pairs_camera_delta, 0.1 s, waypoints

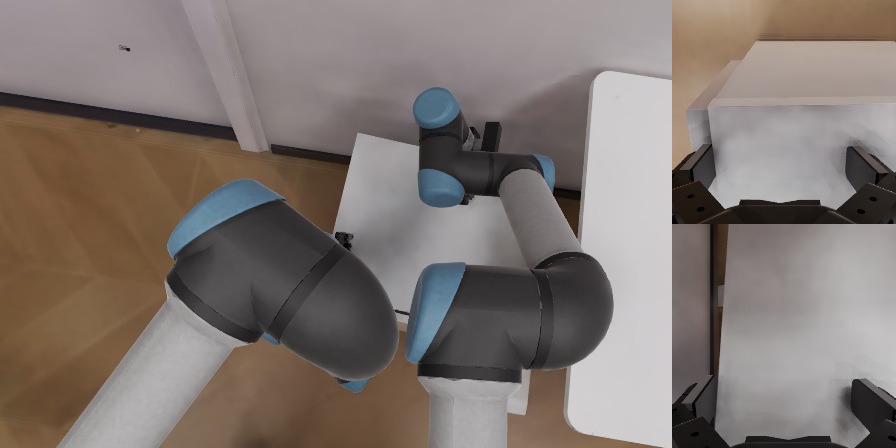R 285 -97 1320, 41 35 84, -22 93 -28, 85. L 11 101 1275, 15 20 97, 23 -96 16, 85. Camera 989, 0 -23 -97

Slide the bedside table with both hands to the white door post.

R: position x=-2 y=+7 z=+1 rotation rx=-0.4 ry=+0.0 rz=+0.0 grip=-1 | L: position x=+0 y=-5 z=-1 rotation rx=+0.1 ry=-0.2 rz=+0.0
